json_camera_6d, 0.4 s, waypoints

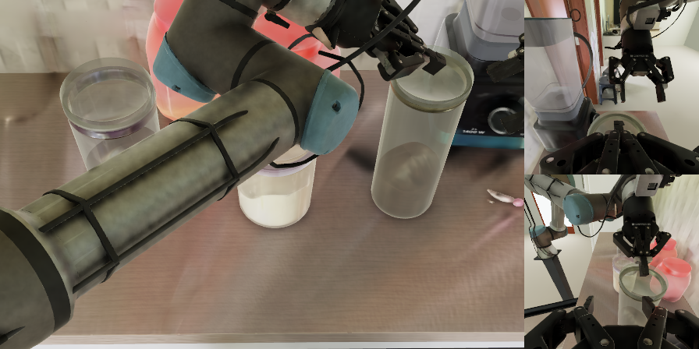R 275 -87 817, -82 36 45, -1 -79 61, 76. L 204 -134 845, 82 35 46, 0 79 -61, 0. Camera 861, -1 -61 -79
{"right": {"position": [0.275, -0.087, 0.817], "rotation": [-0.576, -0.494, -0.651, -0.009, -0.793, 0.609], "gripper": 0.076}, "left": {"position": [0.204, -0.134, 0.845], "rotation": [0.575, -0.500, -0.648, 0.003, 0.793, -0.609], "gripper": 0.000}}

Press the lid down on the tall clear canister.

{"right": {"position": [0.274, -0.087, 0.817], "rotation": [-0.577, -0.493, -0.651, -0.010, -0.793, 0.609], "gripper": 0.076}, "left": {"position": [0.204, -0.139, 0.837], "rotation": [0.574, -0.499, -0.650, 0.003, 0.794, -0.608], "gripper": 0.000}}
